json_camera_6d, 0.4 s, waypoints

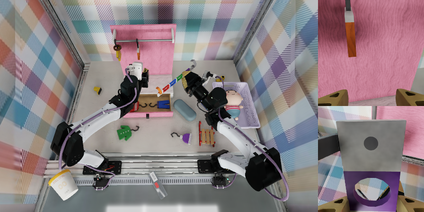R 112 -137 755, -64 -74 21, 2 25 97, 36. L -92 -181 835, 15 -80 58, 99 11 -11, 39. Camera 954, -1 -50 -87
{"right": {"position": [0.112, -0.137, 0.755], "rotation": [0.771, -0.620, 0.145, 0.022, 0.254, 0.967], "gripper": 0.036}, "left": {"position": [-0.092, -0.181, 0.835], "rotation": [-0.022, -0.586, -0.810, 0.989, 0.108, -0.105], "gripper": 0.039}}

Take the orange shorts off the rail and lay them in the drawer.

{"right": {"position": [0.115, -0.136, 0.755], "rotation": [0.778, -0.608, 0.154, 0.013, 0.262, 0.965], "gripper": 0.000}, "left": {"position": [-0.101, -0.206, 0.829], "rotation": [-0.013, -0.508, -0.861, 0.998, 0.047, -0.043], "gripper": 0.038}}
